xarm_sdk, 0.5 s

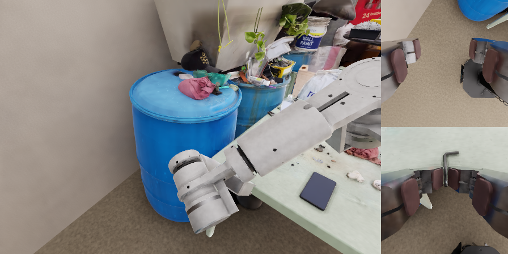R 529 -206 0, 49 -49 -72, -71 -71 0, 18. L 267 511 272, 30 -2 -96, 0 -100 2, 102. Base. Camera 56 -1 578, 83 0 -56, 0 -100 0
right.set_servo_cartesian([529.2, -205.7, -0.4, -179.6, -43.9, -45.4])
right.set_gripper_position(148)
left.set_servo_cartesian([266.7, 510.8, 271.6, 179.0, -17.2, 0.4])
left.set_gripper_position(850)
base.move(0.0, 0.0, 0.0)

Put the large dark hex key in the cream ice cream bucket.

right.set_servo_cartesian([525.9, -204.4, 18.1, -180.5, -40.8, -44.1])
right.set_gripper_position(147)
left.set_servo_cartesian([266.7, 510.9, 271.6, 179.0, -17.2, 0.5])
base.move(-0.1, 0.0, 0.1)
